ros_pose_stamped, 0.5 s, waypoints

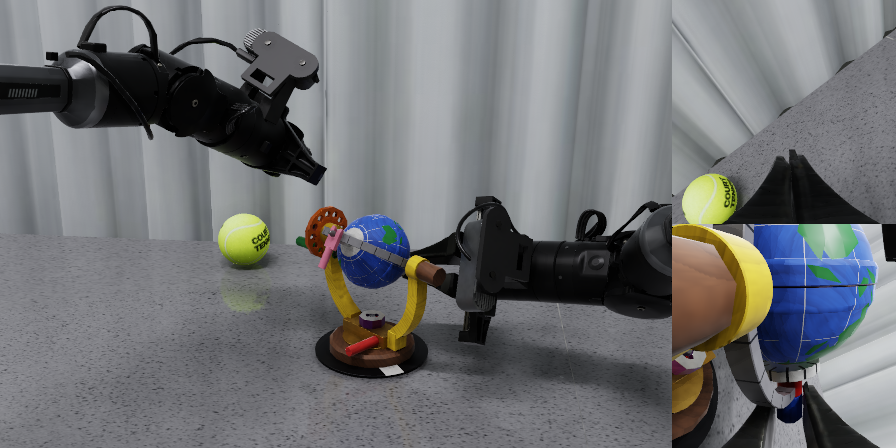R 470 -67 81, 47 85 -21, 54 -9 84, 13. L 522 66 184, 85 -32 -43, -48 -81 -35, 0. Camera -311 -83 391, 94 12 -32, 13 -99 0
right_pose: {position: {x: 0.4698, y: -0.0669, z: 0.0812}, orientation: {x: -0.388, y: -0.675, z: -0.627, w: 0.010}}
right_gripper: {position: 0.0130}
left_pose: {position: {x: 0.5220, y: 0.0663, z: 0.1837}, orientation: {x: -0.787, y: 0.310, z: -0.534, w: 0.009}}
left_gripper: {position: 0.0000}

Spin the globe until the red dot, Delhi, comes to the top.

right_pose: {position: {x: 0.4697, y: -0.0667, z: 0.0812}, orientation: {x: -0.388, y: -0.675, z: -0.627, w: 0.010}}
right_gripper: {position: 0.0091}
left_pose: {position: {x: 0.4738, y: 0.0229, z: 0.1873}, orientation: {x: -0.829, y: 0.288, z: -0.472, w: -0.082}}
